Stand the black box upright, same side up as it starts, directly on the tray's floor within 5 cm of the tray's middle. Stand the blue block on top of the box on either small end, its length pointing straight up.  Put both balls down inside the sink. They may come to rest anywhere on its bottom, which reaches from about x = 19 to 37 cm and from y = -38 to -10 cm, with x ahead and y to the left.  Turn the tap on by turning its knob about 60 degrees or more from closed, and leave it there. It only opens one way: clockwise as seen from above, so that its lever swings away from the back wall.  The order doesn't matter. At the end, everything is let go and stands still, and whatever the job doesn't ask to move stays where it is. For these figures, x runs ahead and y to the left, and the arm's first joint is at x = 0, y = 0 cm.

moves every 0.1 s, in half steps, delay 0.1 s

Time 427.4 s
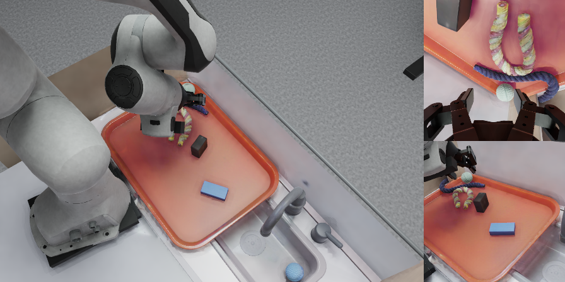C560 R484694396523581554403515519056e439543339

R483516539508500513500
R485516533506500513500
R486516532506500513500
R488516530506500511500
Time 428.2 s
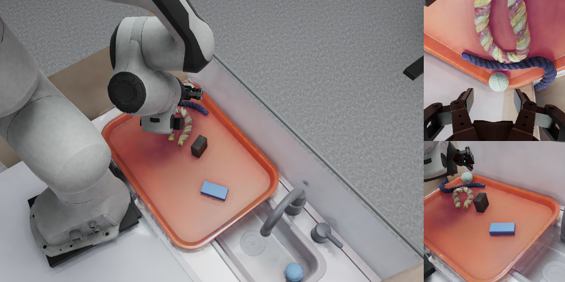C560 R482695402520577560402511519056e441544341

R492516517499502510500
R494516517499500510500
R494516517499500508500
R496516515497500508500
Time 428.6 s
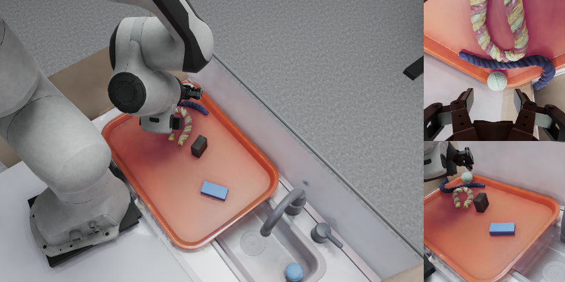C560 R482695403520577561402510519056e441544342

R498514512497500508500
R501512510499500506500
R505508505
R504504499
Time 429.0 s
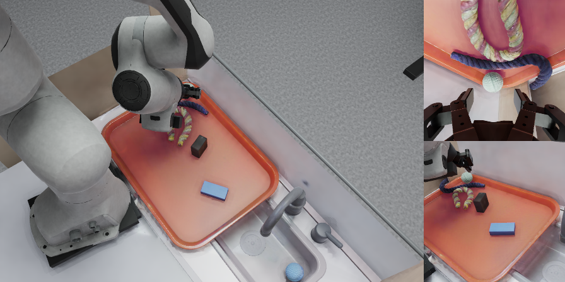C560 R481696404517578561402506519056e443544344

R506498497
R505494495
R505492495
R504492497
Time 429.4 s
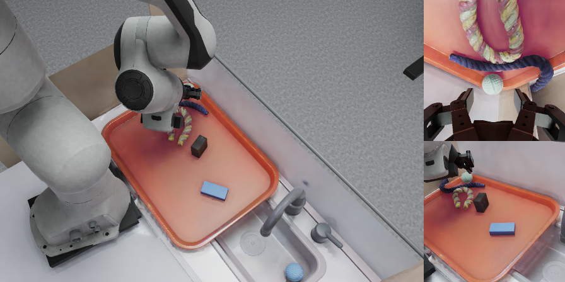C560 R481697405516578560402505519056e444545346

R502492498
R500492500
R500492500
R500492500
R500494498
R500494498
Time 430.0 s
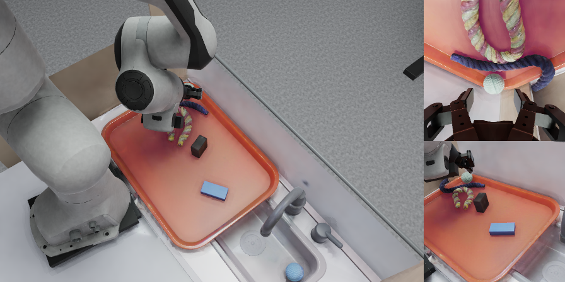C560 R481697405516578560402506519056e444545345

R497496496
R497500494
R495502495
R495502495
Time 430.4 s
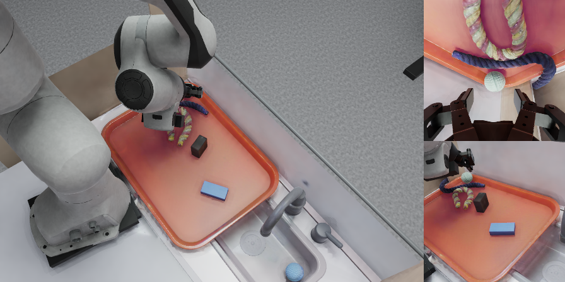C560 R482696405517578561402506519056e444544345

R497502496
hold
hold
hold
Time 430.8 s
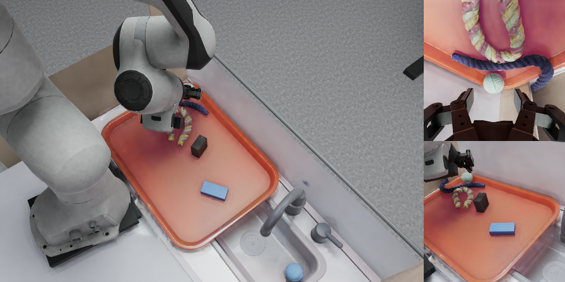C560 R481697404517578560402506519056e444544345

hold
R504516514
R508528525
R508534529
R511544531
R513552532
R514554530
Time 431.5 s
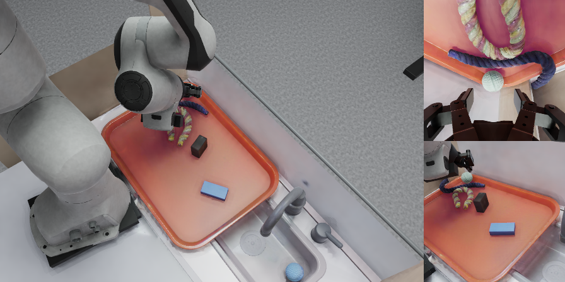C560 R481697407517577562402506519056e445545346

R514552526
R514548524
R513544522
R513540520
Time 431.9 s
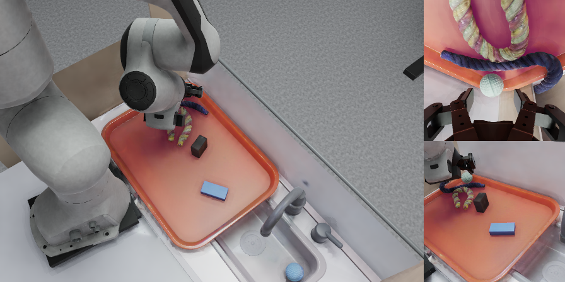C560 R482701410516577562402505519056e450547351

R513538518
R515538518
R514536516
R514534514
